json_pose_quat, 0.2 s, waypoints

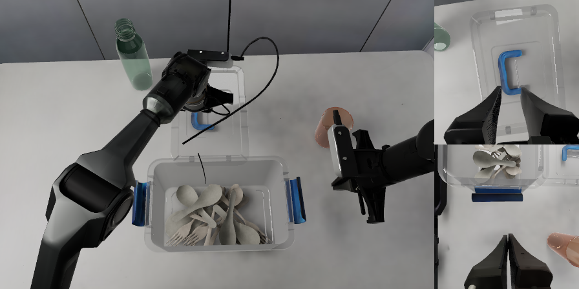R 243 -233 165, 4 38 -92, 100 -3 3, 0. L 473 36 90, 28 -3 -96, -8 -100 1, 26. Camera 45 10 834, 40 -2 -92, -5 -100 0
{"right": {"position": [0.243, -0.233, 0.165], "rotation": [0.123, -0.703, -0.684, -0.150], "gripper": 0.000}, "left": {"position": [0.473, 0.036, 0.090], "rotation": [0.011, 0.989, -0.039, 0.140], "gripper": 0.026}}

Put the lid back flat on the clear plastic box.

{"left": {"position": [0.487, 0.038, 0.085], "rotation": [0.022, 0.988, -0.029, 0.149]}}
